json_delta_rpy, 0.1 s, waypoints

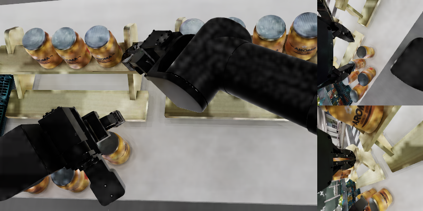R 554 22 153, 43 58 -69, -80 60 0, 0. L 381 96 122, 31 18 -93, -52 85 -1, 85. Camera 158 -192 853, 35 19 -92, 4 -98 -19

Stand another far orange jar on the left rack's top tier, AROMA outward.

{"right": {"position": {"x": -6.3, "y": -3.2, "z": -10.5}, "rotation": {"roll": -1.2, "pitch": 1.0, "yaw": 0.3}}, "left": {"position": {"x": -14.9, "y": -10.2, "z": -13.0}, "rotation": {"roll": 0.3, "pitch": 0.5, "yaw": 3.7}}}
